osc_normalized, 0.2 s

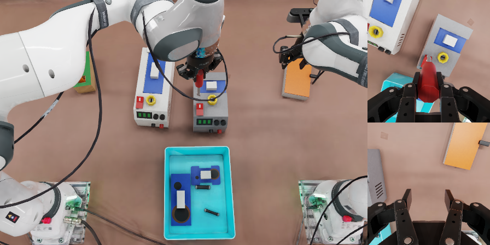R 420 -332 282, 0 0 -100, -1 -100 0, 54. L 363 -14 323, 2 -2 -100, 36 -93 3, 27. Camera -38 27 1054, 32 1 -95, -1 -100 -1

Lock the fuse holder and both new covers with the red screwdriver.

[0.002, 0.004, -0.002, 0.000, 0.000, 0.000, -0.24, -0.001, -0.121, 0.003, -0.006, 0.002, 0.214, 1.00]
